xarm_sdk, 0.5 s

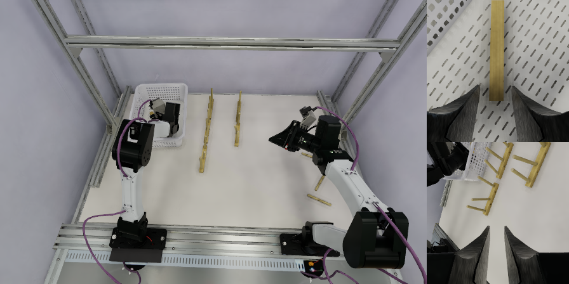R 320 -175 218, 65 67 -36, 32 -67 -67, 16. L 515 307 26, 65 53 -55, 62 -78 -1, 39. Camera -181 15 928, 56 3 -83, 4 -100 -1
right.set_servo_cartesian([320.4, -175.3, 217.5, -117.9, -40.4, -25.3])
right.set_gripper_position(160)
left.set_servo_cartesian([514.5, 306.9, 26.4, -178.5, -56.4, 37.4])
left.set_gripper_position(392)

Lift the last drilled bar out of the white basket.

right.set_servo_cartesian([320.2, -175.3, 217.3, -118.0, -40.4, -25.3])
right.set_gripper_position(401)
left.set_servo_cartesian([513.8, 307.0, 25.0, -178.4, -56.3, 37.3])
left.set_gripper_position(0)
